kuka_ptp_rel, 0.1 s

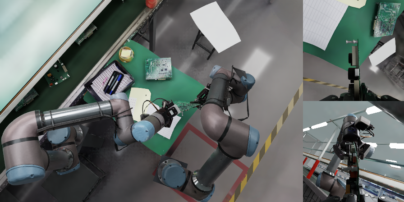R joints -96 -128 -90 -169 139 -46, 376 -289 249, -50 82 28, 83 37 41, 4. L joints -144 -89 -111 -34 107 23, 297 -200 306, 56 -30 -78, 81 39 44, 13. Camera 65 -165 1467, 20 7 -98, 34 -94 1

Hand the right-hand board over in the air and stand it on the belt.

R: GRIP(3.6)
L: GRIP(0.0)
